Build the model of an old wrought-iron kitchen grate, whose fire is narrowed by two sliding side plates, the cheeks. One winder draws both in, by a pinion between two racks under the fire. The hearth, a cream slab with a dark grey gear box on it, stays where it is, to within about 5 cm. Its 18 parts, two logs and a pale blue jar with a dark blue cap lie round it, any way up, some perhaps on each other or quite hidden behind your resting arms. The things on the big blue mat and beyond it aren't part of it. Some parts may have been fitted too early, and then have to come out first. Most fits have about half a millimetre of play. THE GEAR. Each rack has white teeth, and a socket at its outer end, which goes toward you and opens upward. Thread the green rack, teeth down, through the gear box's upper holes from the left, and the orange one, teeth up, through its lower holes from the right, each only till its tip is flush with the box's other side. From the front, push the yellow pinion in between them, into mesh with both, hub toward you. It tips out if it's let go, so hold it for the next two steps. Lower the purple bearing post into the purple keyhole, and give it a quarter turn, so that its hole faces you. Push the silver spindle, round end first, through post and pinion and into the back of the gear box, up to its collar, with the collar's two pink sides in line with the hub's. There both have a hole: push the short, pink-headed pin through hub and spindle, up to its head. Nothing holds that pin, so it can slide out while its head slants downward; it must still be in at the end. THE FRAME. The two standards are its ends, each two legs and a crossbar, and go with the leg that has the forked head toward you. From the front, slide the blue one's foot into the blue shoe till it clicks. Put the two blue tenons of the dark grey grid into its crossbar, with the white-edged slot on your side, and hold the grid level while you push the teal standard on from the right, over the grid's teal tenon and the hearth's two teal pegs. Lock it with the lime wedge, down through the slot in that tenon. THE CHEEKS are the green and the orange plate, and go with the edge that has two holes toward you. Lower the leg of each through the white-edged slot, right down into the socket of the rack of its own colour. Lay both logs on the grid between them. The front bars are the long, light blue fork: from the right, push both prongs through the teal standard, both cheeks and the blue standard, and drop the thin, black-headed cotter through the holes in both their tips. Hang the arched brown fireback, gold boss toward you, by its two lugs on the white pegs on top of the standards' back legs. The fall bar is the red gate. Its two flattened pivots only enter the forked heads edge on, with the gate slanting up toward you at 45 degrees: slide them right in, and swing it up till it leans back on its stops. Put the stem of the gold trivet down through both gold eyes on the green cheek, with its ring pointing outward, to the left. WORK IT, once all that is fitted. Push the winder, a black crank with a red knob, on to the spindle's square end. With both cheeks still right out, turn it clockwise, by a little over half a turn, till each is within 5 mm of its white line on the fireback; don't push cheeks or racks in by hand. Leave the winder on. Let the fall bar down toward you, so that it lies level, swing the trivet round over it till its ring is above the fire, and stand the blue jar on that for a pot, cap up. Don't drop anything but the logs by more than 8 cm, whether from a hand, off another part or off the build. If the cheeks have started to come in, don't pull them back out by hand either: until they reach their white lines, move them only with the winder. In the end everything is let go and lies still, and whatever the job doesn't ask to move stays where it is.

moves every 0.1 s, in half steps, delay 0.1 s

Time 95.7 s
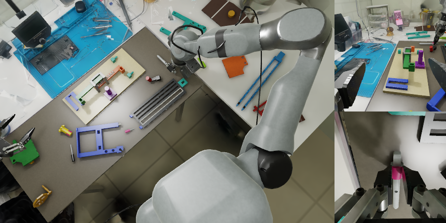C574 R504766371483597518428500431016e588643340 L382715302553517583584501446079e395667177

hold
R500500500500500500524
R500500500500500500524
R500500500500500500520
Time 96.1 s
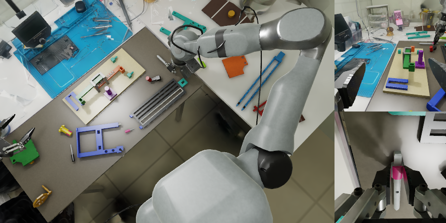C574 R504766371483597518428500431026e588643340 L382715302553517583584501446079e395667177

R500500500500500500506
hold
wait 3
R501492498
R502482496
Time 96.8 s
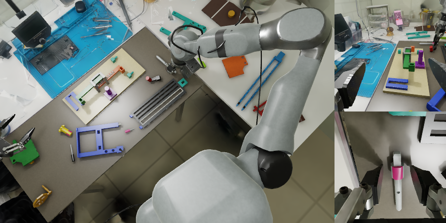C574 R505766371483597518428500431038e588643340 L382715302553517583584501446079e395667177

R505466494
R509454491e511458476
R509448491e509450471
R508446493
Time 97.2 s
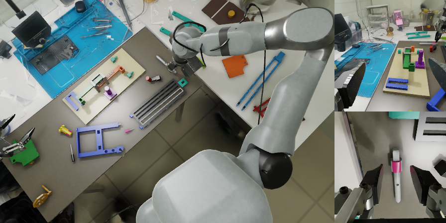C574 R506759370483597517427499431038e590638337 L382715302553517583584501446079e395667177

R505468494
R501488498
hold
hold
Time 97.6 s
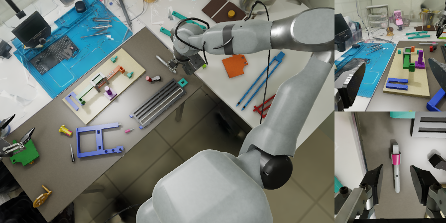C574 R506754369483597518428500431038e591634334 L382715302553517583584501446079e395667177

hold
R481496489505500504500
R459492479507500508500
R428484460511496514500
R413480451515494516500e455472497
R399480433517494517500e434470500
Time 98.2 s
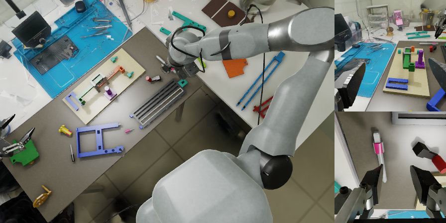C574 R496752365476594525427499431038e587632334 L382715302553517583584501446079e395667177

R386476432520494518500
R383478425518494519500
R384480426518494519500
R393480432517494517500
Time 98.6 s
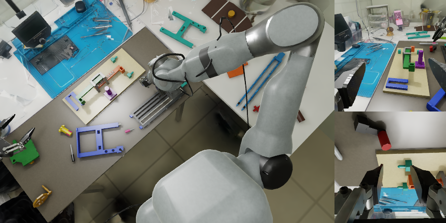C574 R473746353462585538429499430038e572628334 L382715302553517583584501446079e395667177

R401482434515494516500
R414482447513496515500e409492486
R425486452512496512500e418496486
R444490465509498509500
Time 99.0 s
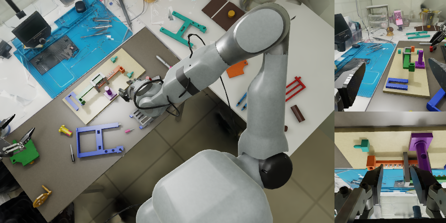C574 R455742342452575546430499428038e553626333 L382715302553517583584501446079e395667177

R452492471507498508500
R465492481506500507500
R470494484505498504500
R482496492e493516510
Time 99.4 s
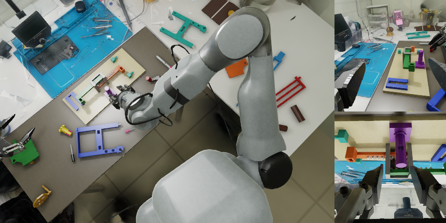C574 R447741337449570549431500428038e544627332 L382715302553517583584501446079e395667177

R491496496e503516512
R496500498
R496498498
R496498498
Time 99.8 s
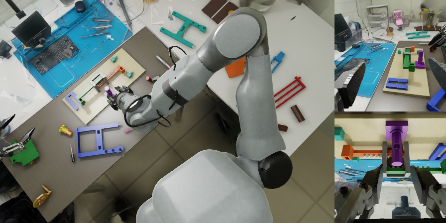C574 R445740336448570550431500428038e543629333 L382715302553517583584501446079e395667177

R496498500
hold
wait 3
R492512507
R483524517500502500500
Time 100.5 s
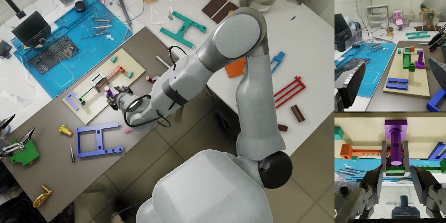C574 R444740337448570549431500428038e542630333 L382715302553517583584501446079e395667177

R483530518
R483528518e489538519
R488524516e496540522
R490522513
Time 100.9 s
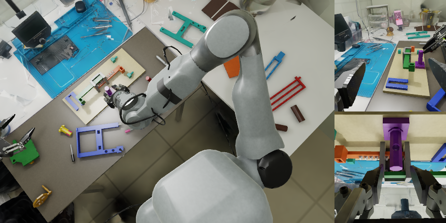C574 R441745340448569550431500428038e540634335 L382715302553517583584501446079e395667177

R491512509
R493508506
R496506503e502518510
R500506500e504518511
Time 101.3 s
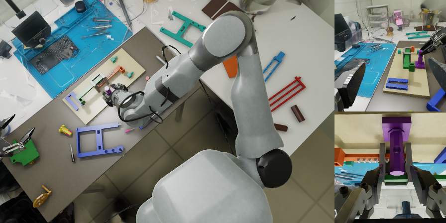C574 R439748342448569550430500428038e539638337 L382715302553517583584501446079e395667177

hold
hold
hold
hold
R500500500500500500462
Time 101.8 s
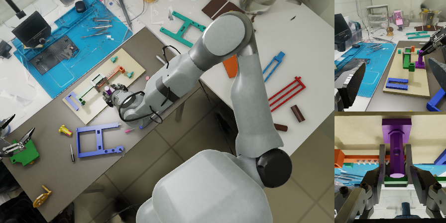C574 R439748342448570550430500428038e540640338 L382715302553517583584501446079e395667177

R500500500500500500462
R500500500500500500474
R500500500500500500484
R500500500500500500484
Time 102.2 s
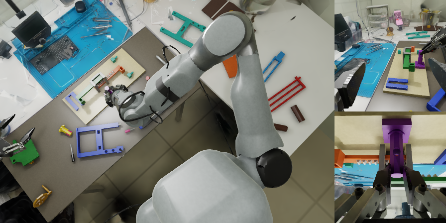C574 R439748342448570550430500428018e540640338 L382715302553517583584501446079e395667177

R500500500500500500484
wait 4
R500498500500496500490
R500498500500492500490
R501498498500488500490
R501498498500484500490e532506513
R503498499499480502490e542506515
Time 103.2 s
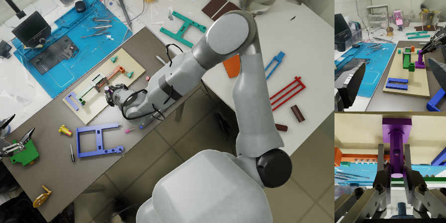C574 R439748342445570546435500424018e543640339 L382715302553517583584501446079e395667177

R502498501499478502490
R503498499502474501490
R503498499502470501490
R503498499500468500490
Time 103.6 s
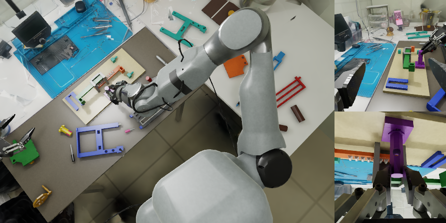C574 R439748341437569536450500413018e551640341 L382715302553517583584501446079e395667177

R502498501500470500490
R502498501500470500490
R501498503500470500490
R499498502498470499490
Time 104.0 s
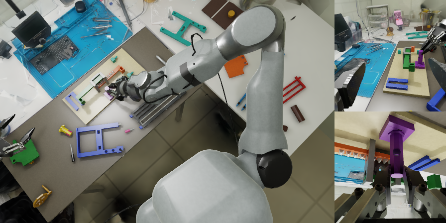C574 R439748341431569521471500404018e559639341 L382715302553517583584501446079e395667177

R500498500498470499490
R502498501500470500490
R502498501499468502490
R502498501500468500490
